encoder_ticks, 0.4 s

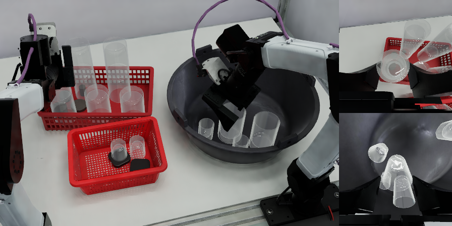R joints 18 80 55 -47 -7 -20, 249 -213 87, 26 21 -94, 64 -77 0, 83. L joints -13 85 52 11 -4 -2, 439 215 168, 91 -14 -39, -15 -99 0, 65. Camera -434 140 885, 67 -18 -72, -26 -97 0
2257,2957,2675,1512,1965,1818,83,1901,3018,2639,2171,2002,2029,65

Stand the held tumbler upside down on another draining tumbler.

2256,2977,2674,1528,1964,1818,82,1901,3019,2639,2173,2002,2029,24
